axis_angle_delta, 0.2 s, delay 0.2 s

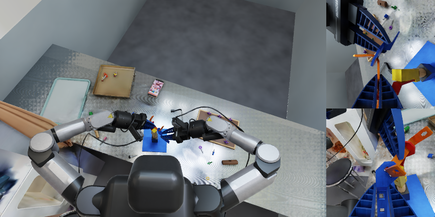R 325 -51 232, -2 89 -46, 95 -12 -27, 18. L 371 5 249, 4 -82 -57, -50 48 -72, 3. Camera 30 -36 1193, 43 -1 -90, 1 -100 2

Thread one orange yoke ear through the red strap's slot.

right position: -0.1 0.5 -0.5; rotation: 0.44 -0.55 -0.71 9.9; gripper: 0.0
left position: 0.1 0.0 0.0; rotation: -0.10 -0.45 0.89 0.2; gripper: 0.0
